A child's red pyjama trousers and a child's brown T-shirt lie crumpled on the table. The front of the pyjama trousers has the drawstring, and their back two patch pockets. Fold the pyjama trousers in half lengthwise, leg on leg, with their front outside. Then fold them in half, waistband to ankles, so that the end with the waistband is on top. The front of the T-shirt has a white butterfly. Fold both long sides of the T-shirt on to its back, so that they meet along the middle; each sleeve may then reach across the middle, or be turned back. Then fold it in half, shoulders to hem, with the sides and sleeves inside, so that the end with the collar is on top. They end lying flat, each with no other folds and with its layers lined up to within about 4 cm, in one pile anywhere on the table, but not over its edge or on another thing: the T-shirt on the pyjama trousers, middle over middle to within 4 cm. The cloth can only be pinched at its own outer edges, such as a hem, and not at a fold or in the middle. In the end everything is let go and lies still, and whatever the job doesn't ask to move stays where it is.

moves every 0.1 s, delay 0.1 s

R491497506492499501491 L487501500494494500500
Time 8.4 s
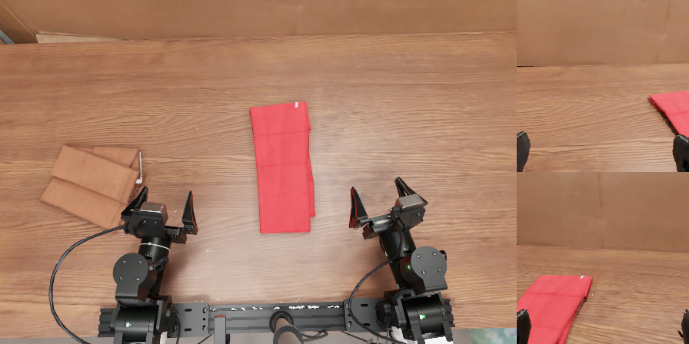C571 R557678306477506597597503523090 L451680302512511599599497488091

R482495511483497503491 L474501499489488500500
R470487524474497504479 L457496493482480498500
R462476534471499505483 L447487487480475497500
R457482541467501504477 L443484482480472495500
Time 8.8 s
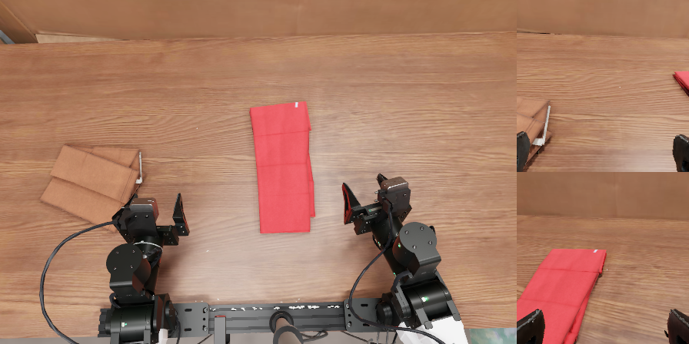C571 R547681311471537588596510528065 L439686300494536593600495508091

R456486543468503504485 L444485479480472494500
R454489545471504503483 L446487475479472493500
R451495545473504502490 L447488473479472492500
R449501544475504500495 L448488471480473490500
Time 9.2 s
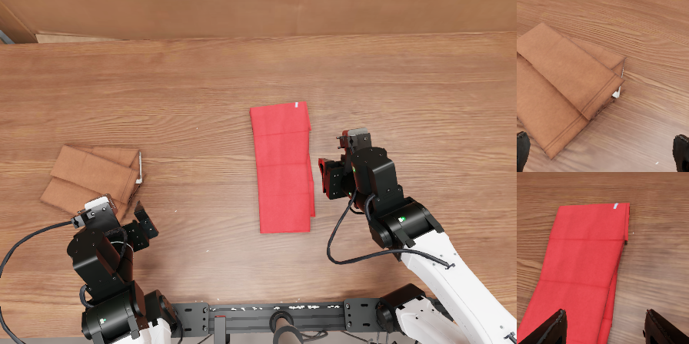C571 R533684324473573563596517521041 L420685290470564571589493544091

R447508543476504498500 L447489469480473489500
R447516539477504496500 L448490468481475488500
R447522536479505495500 L449491468482476487500
R447528532480505494500 L449491467482476485500
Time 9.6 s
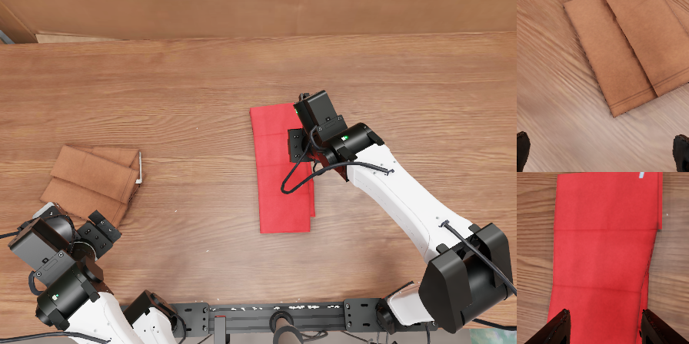C571 R517693335483592535598513514041 L404686278466585539568493573091

R447532530481504493500 L449492465482475484500
R449538526482504491500 L449492462484474483500
R450542522483504490500 L450494458484473483500
R464528515491504494500 L464493472490482491500
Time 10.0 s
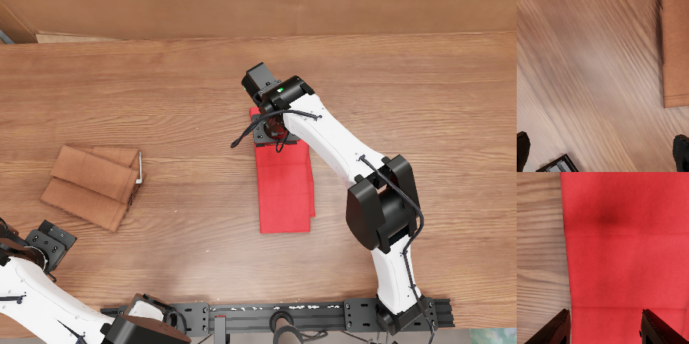C571 R502707342499600508600501510041 L389686265484598511542496591091

R478513511499503499500 L478493486495490498500
R491496506502503501500 L491492495499496502500
R494490507504502502500 L493492497500497503500
R496496505502502501500 L494494497
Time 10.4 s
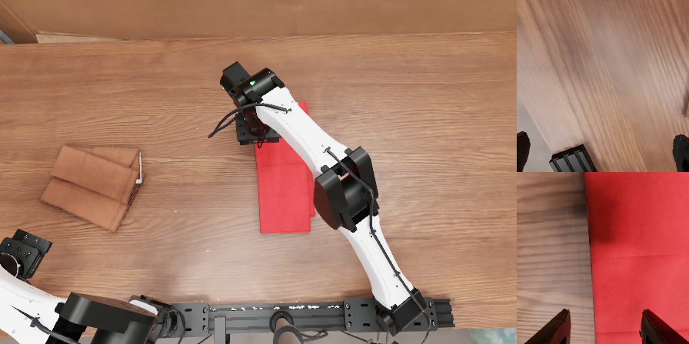C571 R497711344500600506600500508041 L385686262487599507536499593091

R498498503 L494494497
R497498503 L495495498
R499502502 L497497499
R500504500
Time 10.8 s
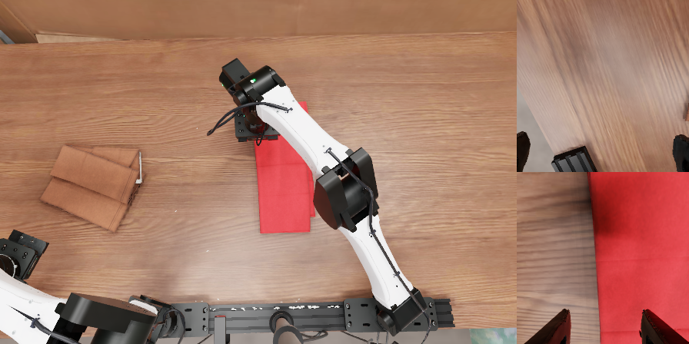C571 R497709345499600507600501507041 L383685262485599506534499594091

R500503500
hold
hold
hold
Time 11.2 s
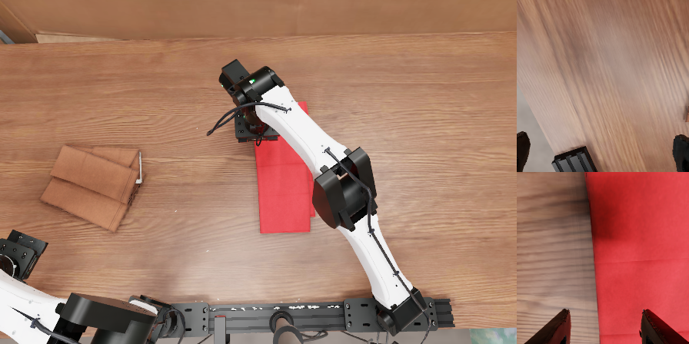C571 R497710345499600507600500507041 L383685262485599506534500594091

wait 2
R500506499
R500511499
R502520496
R503524495
R503520495
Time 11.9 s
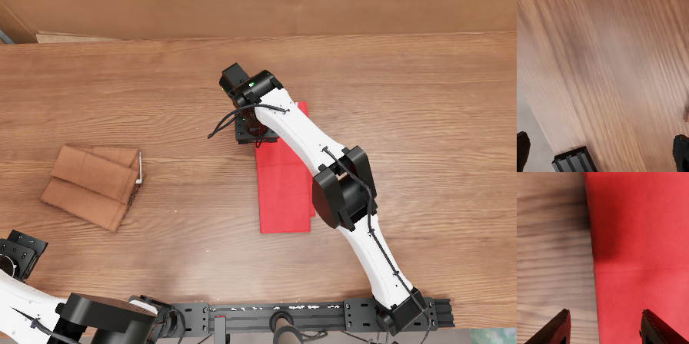C571 R497717345500600506600500507041 L383685262485599506534500594091

R502514496
R501507498
R502505497
R501504497
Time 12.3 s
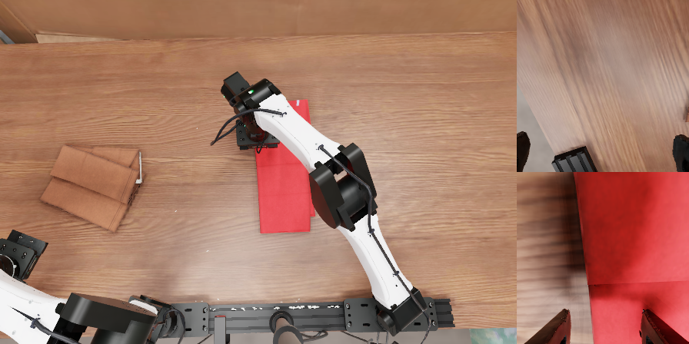C571 R497721345501600506600499507041 L383685262485599506534500594091

R501505497
R501504497501500501460
R501504497500500501460
R501505495498500501483
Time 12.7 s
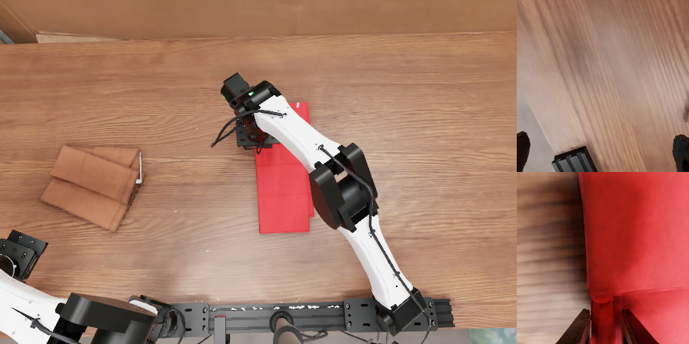C571 R497722346500600509600499507012 L383685262485599506534500594091

R503504494498500500489
R503504494498500500489
R503504494498500500489
R503504494
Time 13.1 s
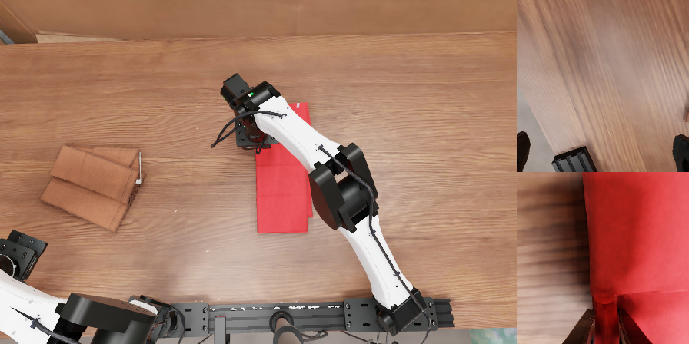C571 R497722346500600509600500507012 L383685262485599506534500594091

R503504494
R503504494
R503504494
R503504494
R503504494
R503504494
R503504494
R506492495497500504490
R509481495497500507490
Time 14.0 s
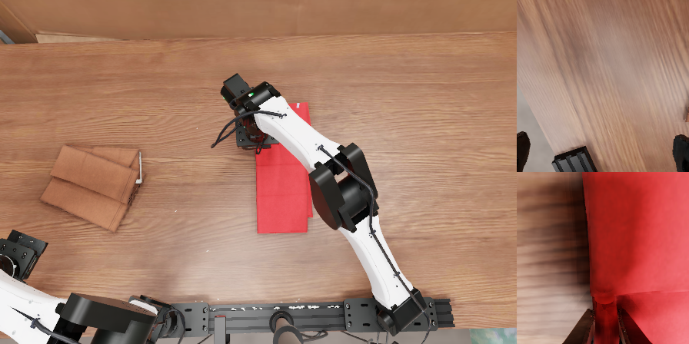C571 R497722346500600509600500507012 L383685262485599506534500594091

R514464496497499512490
R518446501498499517490
R522432506500499520490
R525427506501499521490
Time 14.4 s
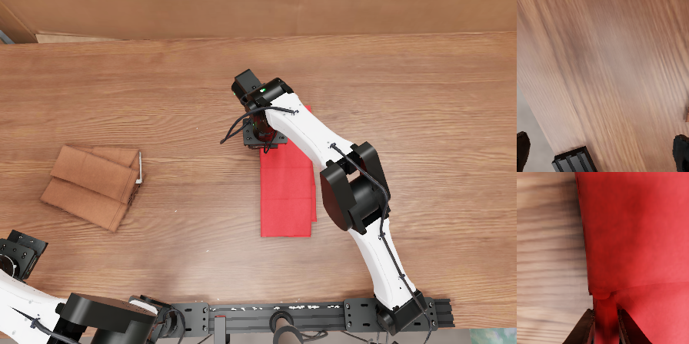C571 R502713345489599505599510505012 L383685262485599506534500594091

R528433503501498522490
R531441500500497522490
R536448499499496524490
R539452500500496526490
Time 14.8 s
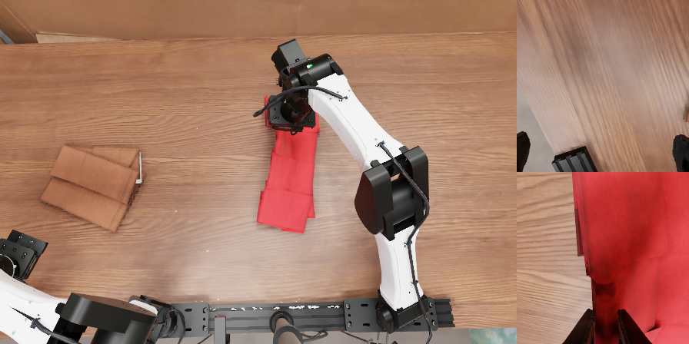C571 R514697347472596504596528502012 L383685262485599506534500594091

R541459499501495528490
R543465498501495529490
R543476497502494529490
R542483498504494529490
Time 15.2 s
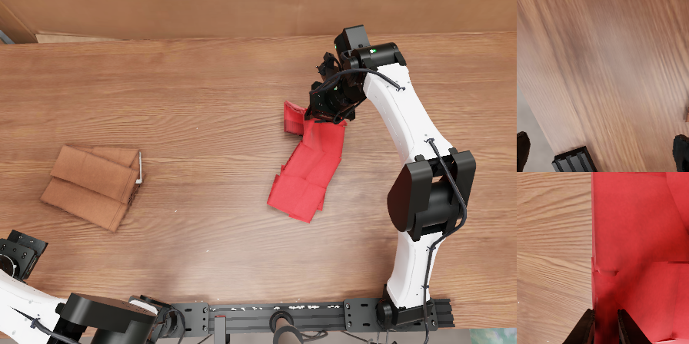C571 R531691349450587502587550498012 L383685262485599506534500594091

R540493498505494526490
R538500499506494524490
R533514499505495521490
R531527499503495519490
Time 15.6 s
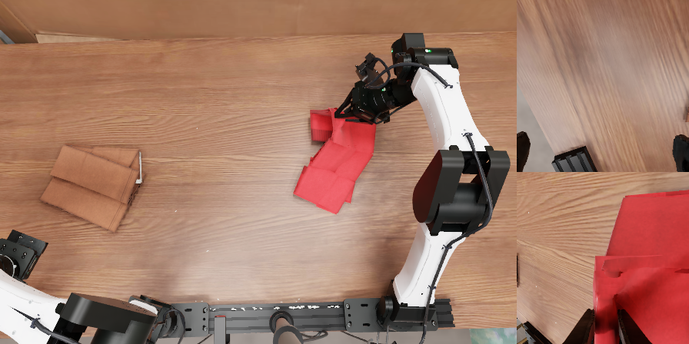C571 R547692350434575504575566500012 L383685262485599506534500594091

R527534499502496515490
R524534500504496512490
R519532500505497510490
R516531500504498508490
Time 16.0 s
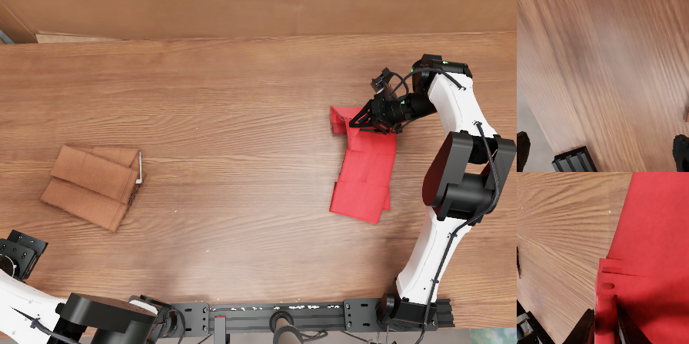C571 R556706349427568500568573500012 L383685262485599506534500594091

R514532501504499507490
R513532501504499506490
R509521500503500505490
R505509499503500505490
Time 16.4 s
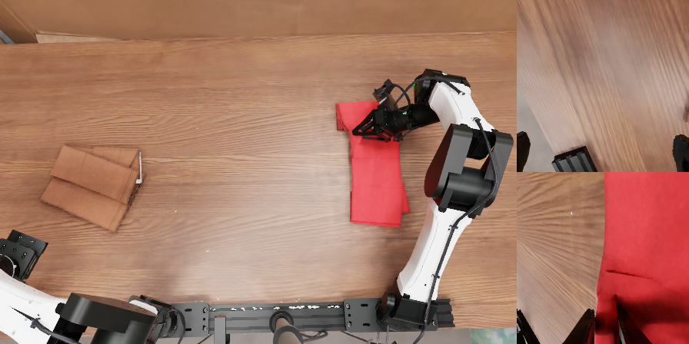C571 R559717349426567500567574502012 L383685262485599506534500594091

R503500500503500504490
R503499501503501504490
R503499501503501504490
R503499501503501504490
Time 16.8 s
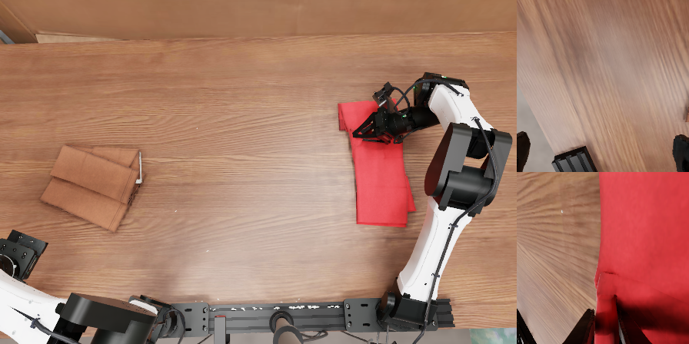C571 R560717349425566500566575503012 L383685262485599506534500594091

R502498500502501504490
R501498501501500503490
R500499501
hold
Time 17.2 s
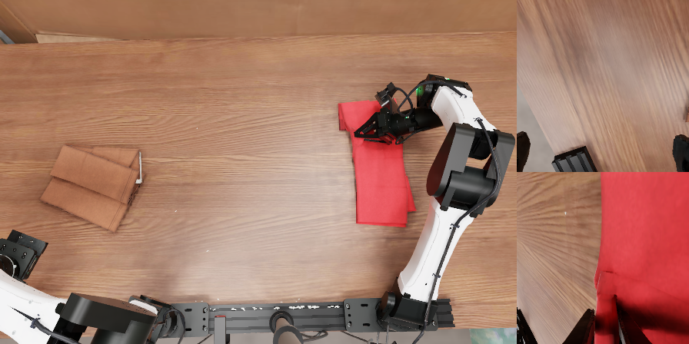C571 R560717349423564502564577504012 L383685262485599506534500594091

hold
R500499501
R500499502
R501499502
R501499502
R500498501
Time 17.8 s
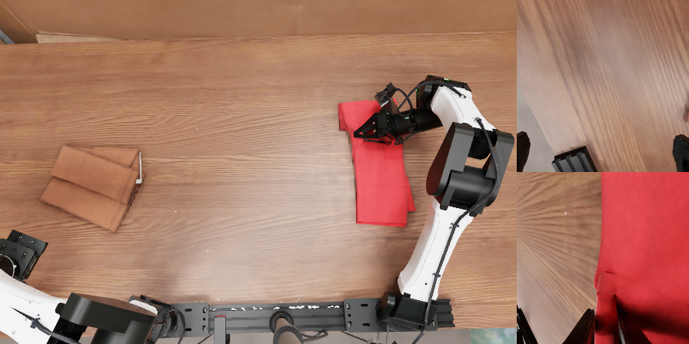C571 R560717350423564502564577504012 L383685262485599506534500594091

R500499501
R500499500
R500499500500501499525
R500499500500500499525
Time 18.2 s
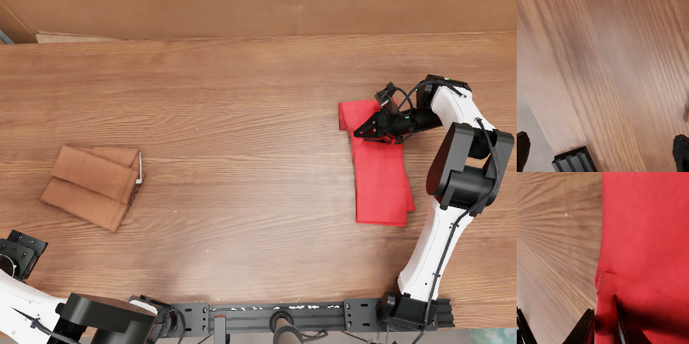C571 R560717350423564502564577505018 L383685262485599506534500594091

R500499499500500500518
hold
hold
hold
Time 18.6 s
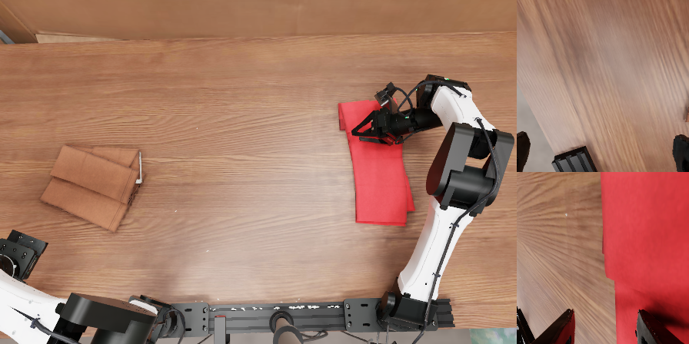C571 R560717350423564502564577505036 L383685262485599506534500594091

R508495499
R516492499
R524478500
R528469502503499499500
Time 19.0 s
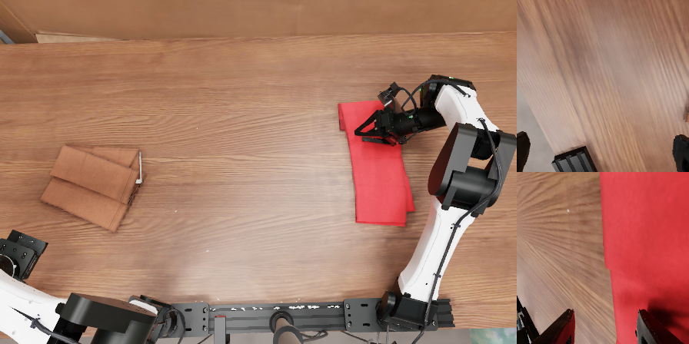C571 R564713349422563502563578501036 L383685262485599506534500594091

R525461502503498498500
R521456503504498498500
R513472503504497498500
R507490502504497498500
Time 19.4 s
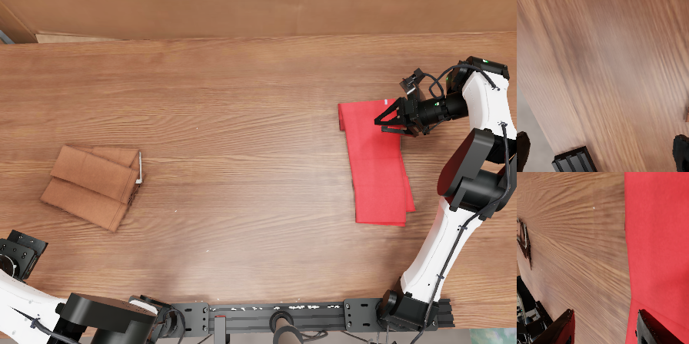C571 R571698350422563503563578502036 L383685262485599506534500594091

R503502500502497498500
R501505498
R501505499
R501505499
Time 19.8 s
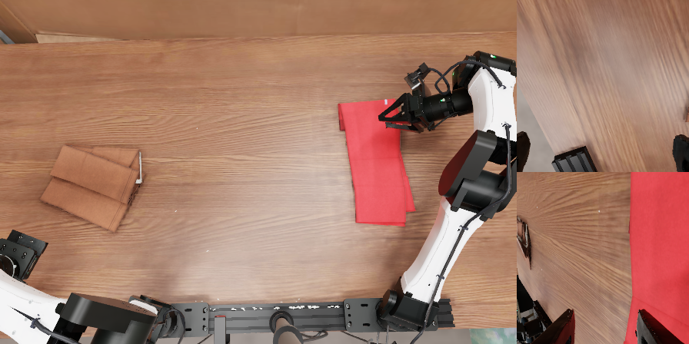C571 R571697350423563503563577504036 L383685262485599506534500594091

R501504499
R500503499
hold
hold
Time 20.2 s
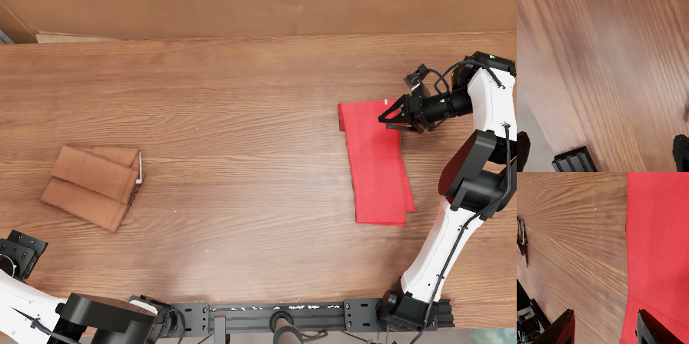C571 R572698350423564502564577505036 L383685262485599506534500594091

hold
R494505498499498494500
R490510495498496487500
R484515490499497476500
R476513485500498469500
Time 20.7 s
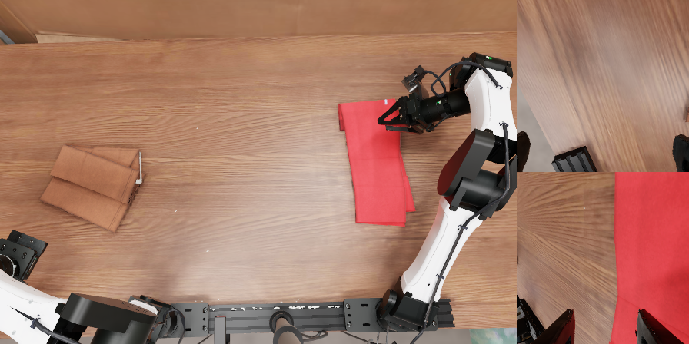C571 R571705349430572500571570507036 L383685262485599506534500594091

R475503483502501464505
R480500484504505463505
R486504484506509463500
R490509483507511463500
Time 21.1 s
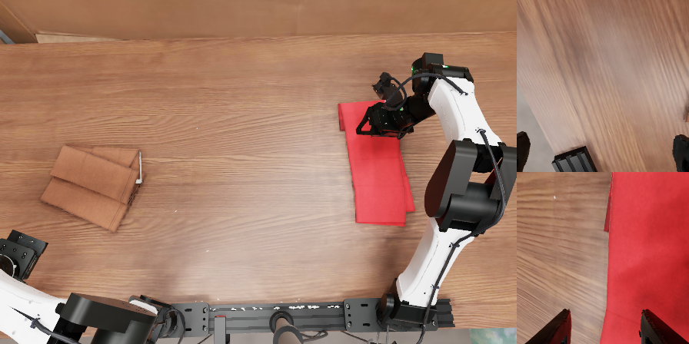C571 R561708346460591505591539516040 L383685262485599506534500594091

R492507484511515465500
R494503487516517466500
R501497490513515476500
R508493494508513486500
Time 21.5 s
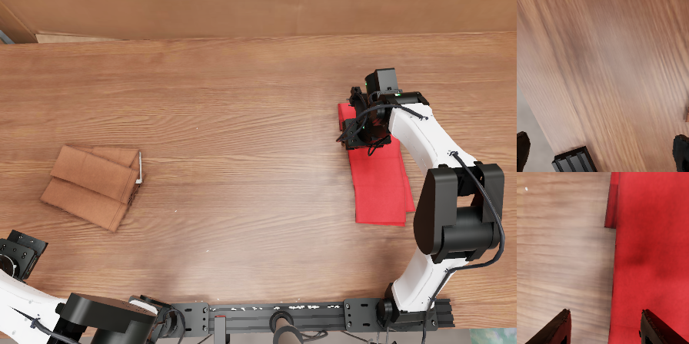C571 R554712342491598519599507513040 L383685262485599506534500594091

R511492498505510493500
R509492499504507496500
R505491499504505498500
R504491499504504498500
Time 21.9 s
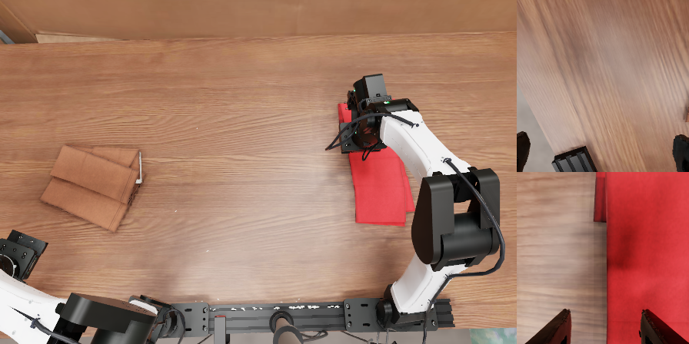C571 R556712342497598521600501507040 L383685262485599506534500594091

R502491500504503499500
R501494500
hold
hold
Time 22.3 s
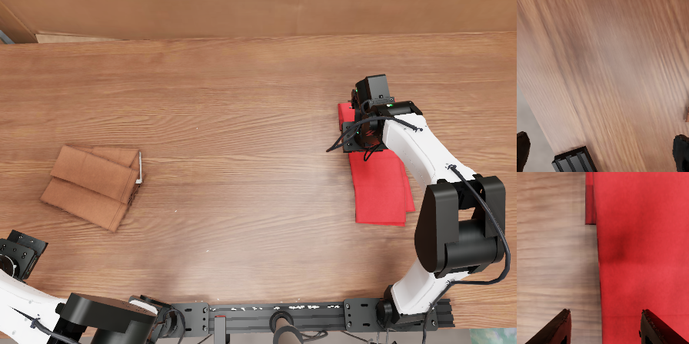C571 R557710342499597524600500504040 L383685262485599506534500594091

hold
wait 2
R500507501
R500513502
R501521501
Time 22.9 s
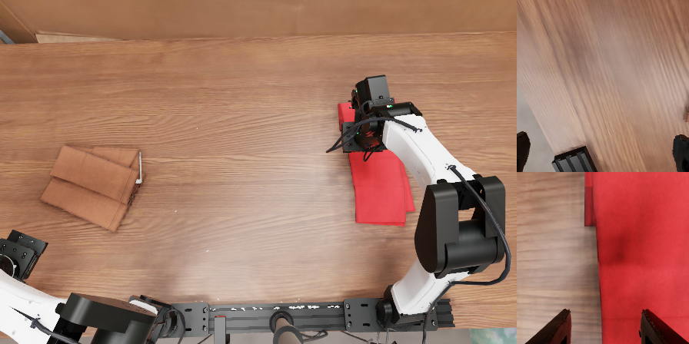C571 R557711343499597526600500504040 L383685262485599506534500594091

R502528500497499500500
R502532498495499500500
R502535496494498500500
R502530495494499500500
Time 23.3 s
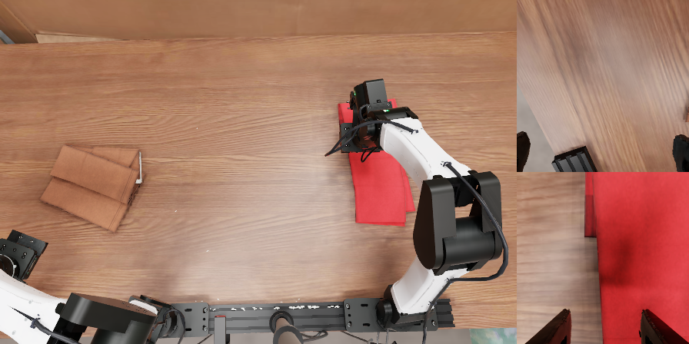C571 R557716344498596528600501504040 L383685262485599506534500594091

R502524495495499500500
R502522496496499500500
R502523495496499500500
R502521494495499500460
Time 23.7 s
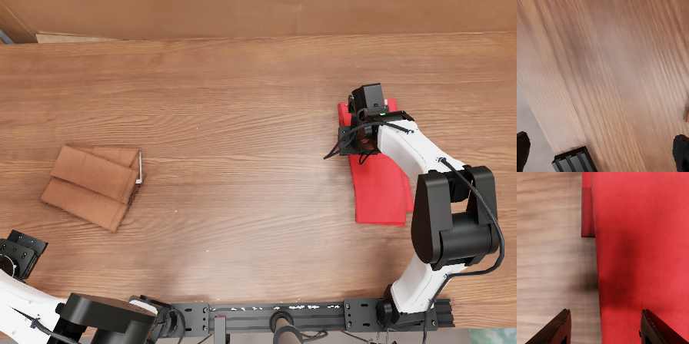C571 R557719344498596528600501504040 L383685262485599506534500594091

R503518494495499500460
R502515496495499500485
R502515496495499500489
R502515496495499500489
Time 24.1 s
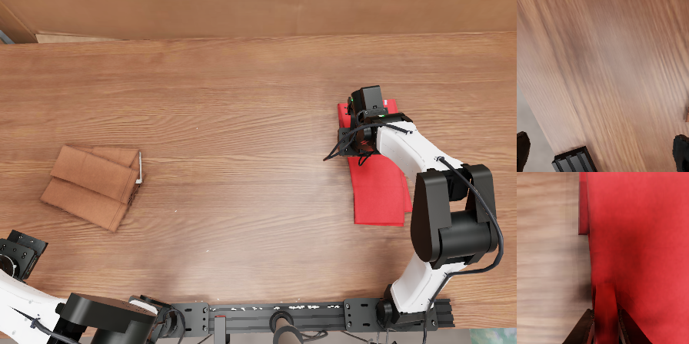C571 R557720344498596527600501504012 L383685262485599506534500594091

R502514496496499500489
R502510497497499500490
R502509497497499500490
R501509498
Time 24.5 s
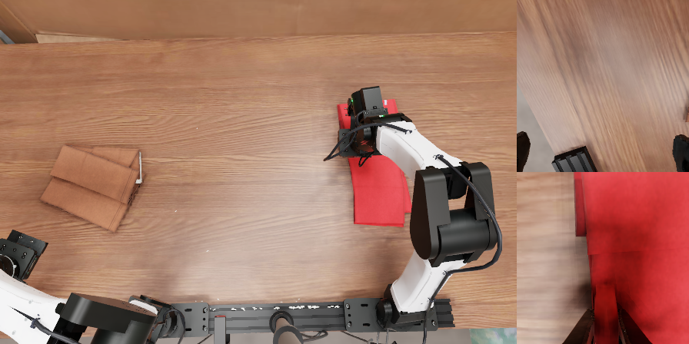C571 R557721343499596526600500504012 L383685262485599506534500594091

R501509498
R500508498
R501508497
R500508497
R500508497
R500509497
R495495497497497500490
R490481497497495500490
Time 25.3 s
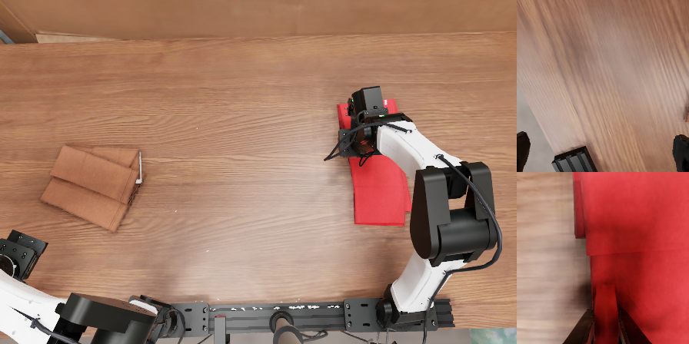C571 R557721343499597526600500505012 L383685262485599506534500594091

R480459501500490500490
R472438508505486502490
R464421512510482503490
R460411513513480505490
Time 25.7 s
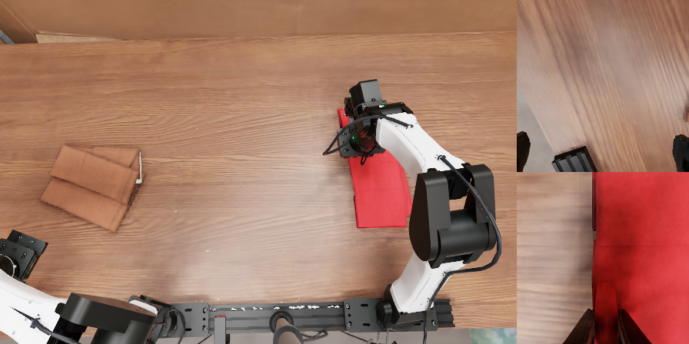C571 R554711340499598518599499514012 L383685262485599506534500594091

R458410512515477506490
R457413509514474506490
R455416505513471507490
R453417503513469507490
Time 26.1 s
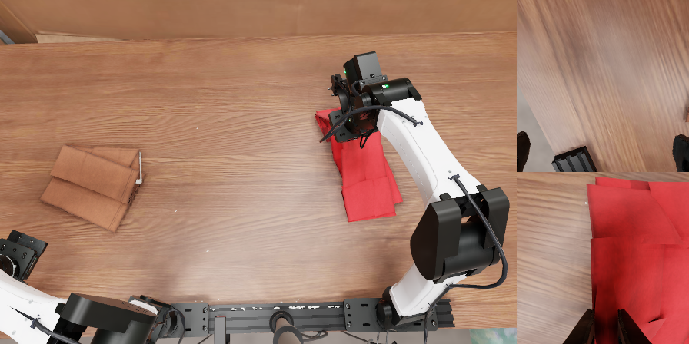C571 R544688343491597524594500535012 L383685262485599506534500594091

R449418502514466508490
R445421500515464509490
R442429499516461509490
R440439497515459509490
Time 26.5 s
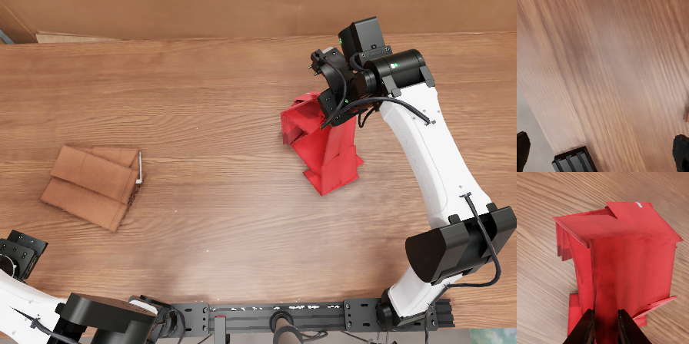C571 R530664344475591532578499563012 L383685262485599506534500594091

R438446496516457509490
R437448494519455509490
R438452492523455508490
R440455490526455507490
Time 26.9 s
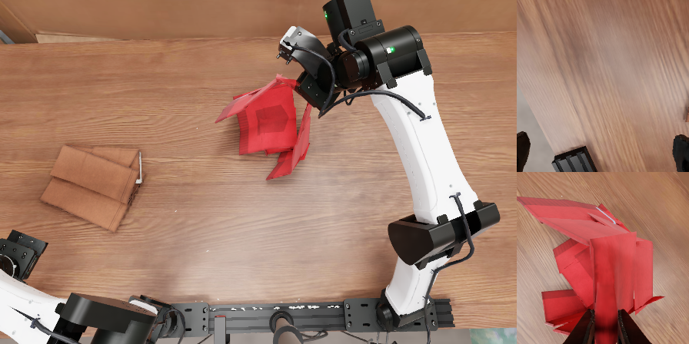C571 R511648346454582533542487590012 L383685262485599506534500594091

R458469490519468505490
R473480492512480504490
R485487493506489503490
R488488494504493504490
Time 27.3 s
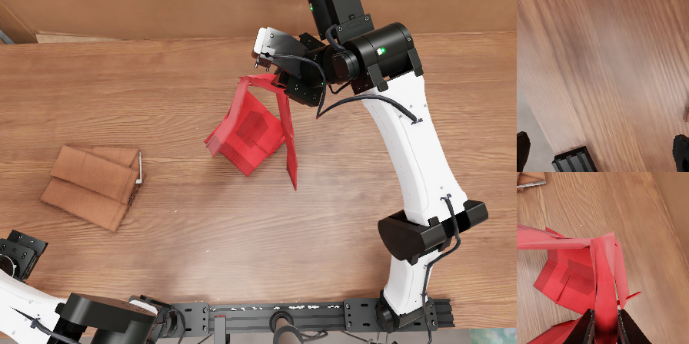C571 R505644345447578533525477594012 L383685262485599506534500594091

R488489494503494504490
R489489494503495504490
R491490494502496503490
R494491495502498502490
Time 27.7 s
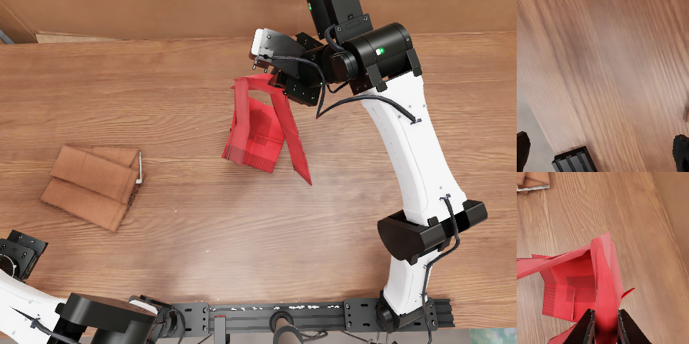C571 R503643344444576532522476595012 L383685262485599506534500594091

R497493497
R500497498
R501497499
R501498499
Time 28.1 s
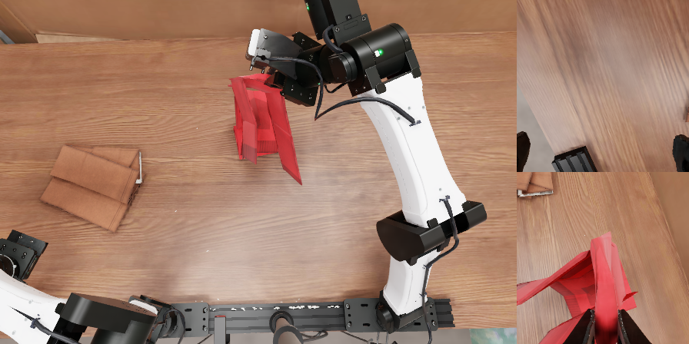C571 R502642344443576532521476595012 L383685262485599506534500594091

R501498499
R501498499
R501498498
R501498498
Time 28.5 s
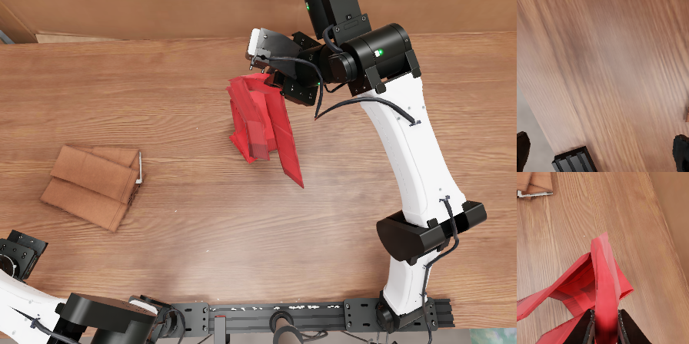C571 R502642344443575532521475595012 L383685262485599506534500594091

R501498499
R501499499
R501498499
R501499499
